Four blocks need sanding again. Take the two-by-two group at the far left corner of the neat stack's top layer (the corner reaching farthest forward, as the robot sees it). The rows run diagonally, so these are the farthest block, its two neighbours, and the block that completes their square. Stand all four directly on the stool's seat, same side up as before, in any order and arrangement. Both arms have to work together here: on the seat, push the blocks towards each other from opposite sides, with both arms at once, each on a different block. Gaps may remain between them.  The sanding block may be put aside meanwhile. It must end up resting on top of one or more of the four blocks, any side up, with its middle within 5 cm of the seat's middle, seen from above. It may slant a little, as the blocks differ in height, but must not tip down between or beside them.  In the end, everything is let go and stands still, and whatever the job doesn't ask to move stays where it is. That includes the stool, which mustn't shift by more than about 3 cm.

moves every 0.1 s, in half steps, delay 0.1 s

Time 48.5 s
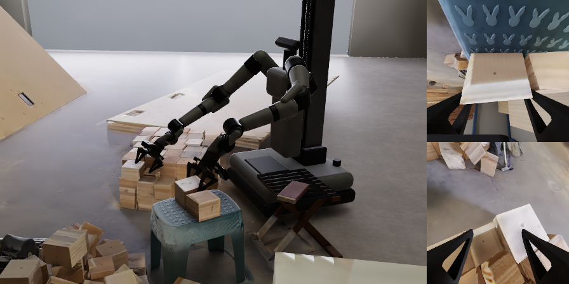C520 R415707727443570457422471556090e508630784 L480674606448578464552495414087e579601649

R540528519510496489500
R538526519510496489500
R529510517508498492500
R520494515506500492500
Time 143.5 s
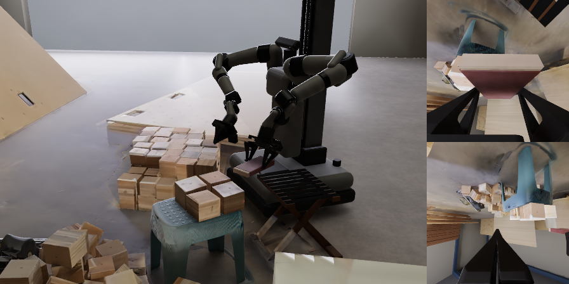C520 R499661686448559438577500436000e510593798 L529656611466588467569500427071e618575656

L366516485504522499490
L374516485503520497490
L387512486503518497490
L392510490504518499490
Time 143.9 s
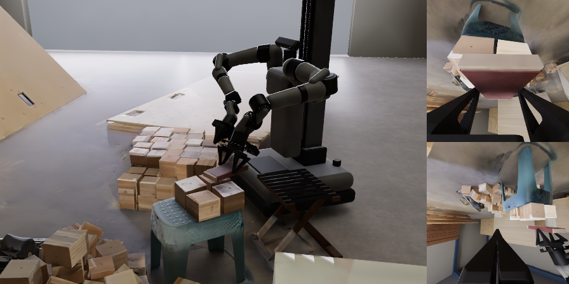C520 R499661686448559438577500436000e510593798 L505658605464589472559499419071e598591647

L408510497504516499490
L419508498504512501490
L435504502502512501490
L442494500502510501490
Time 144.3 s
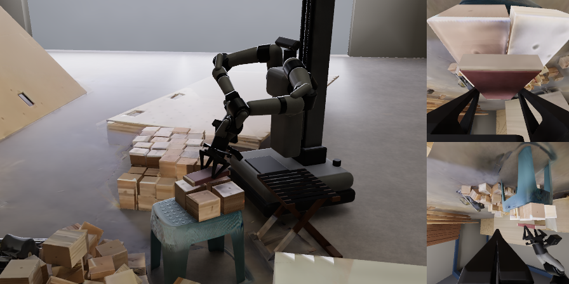C520 R499661686448559438577500436000e510593798 L490660603462590477551500414071e581601647

L457492501502506500490
L466492503502504501490
L479492507
L494492501
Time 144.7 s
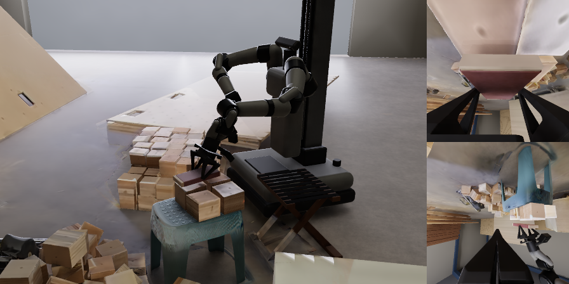C520 R499661686448559438577500436000e510593798 L484660603461590479548501412071e572604650

L501492498
L501492498
L501490498
L501490498
L500492498
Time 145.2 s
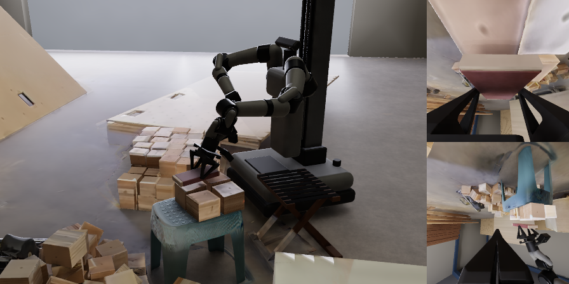C520 R499661686448559438577500436000e510593798 L484660603461590479548501412071e571604650

hold
hold
hold
L500508498
L496518499
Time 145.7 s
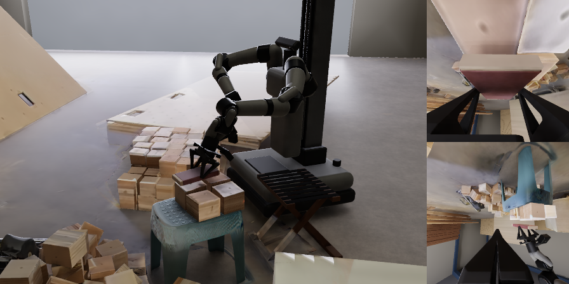C520 R499661686448559438577500436000e510593798 L484659602461590479548501413071e571604650

L494524500
L492524502
L494522501
L496520501
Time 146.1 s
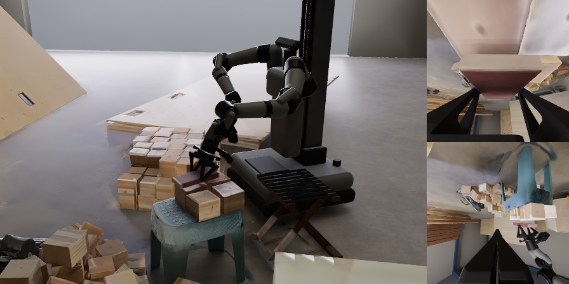C520 R499661686448559438577500436000e510593798 L483663602462590479548501413071e570605651

L496520501
L496518501
L496514501
L498508500
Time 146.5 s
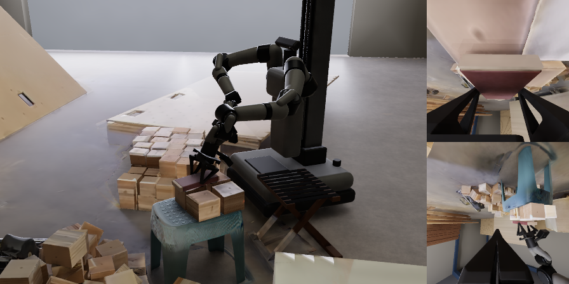C520 R499661686448559438577500436000e510593798 L483665602462590479549501413071e570606651

L496506501
L496504501
L496504501
L497504503
